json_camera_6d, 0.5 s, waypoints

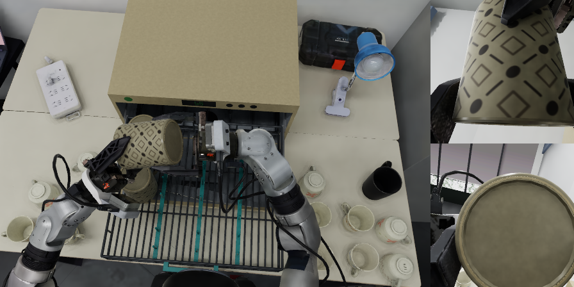R -95 0 599, -97 -2 -26, -2 -98 18, 77. L -130 4 612, 75 -63 -17, 35 16 92, 78. Camera 958, 0 -40 -92
{"right": {"position": [-0.095, 0.000, 0.599], "rotation": [0.258, -0.176, -0.950, -0.022, -0.984, 0.176], "gripper": 0.077}, "left": {"position": [-0.130, 0.004, 0.612], "rotation": [0.556, 0.756, -0.346, 0.350, 0.165, 0.922], "gripper": 0.078}}

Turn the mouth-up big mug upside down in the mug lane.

{"right": {"position": [-0.095, -0.001, 0.599], "rotation": [0.261, -0.181, -0.948, -0.028, -0.983, 0.180], "gripper": 0.061}, "left": {"position": [-0.132, 0.008, 0.612], "rotation": [0.544, 0.765, -0.346, 0.352, 0.166, 0.921], "gripper": 0.082}}
